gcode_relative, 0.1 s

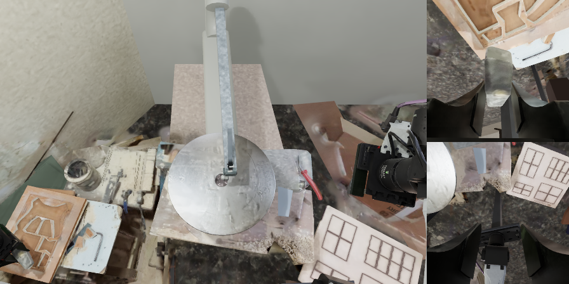R 210 -381 615, 35 -9 -93, -26 -97 0, 58. L 160 569 203, 3 -1 -100, 78 -63 3, 35. Camera 51 -49 1184, 45 -2 -89, -4 -100 1

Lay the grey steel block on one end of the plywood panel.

T1 G91 G1 X0.0 Y0.0 Z0.0 A0.0 B0.0 C0.0 S58.0
T2 G91 G1 X-7.8 Y11.3 Z-14.6 A-0.7 B0.6 C4.0 S0.0
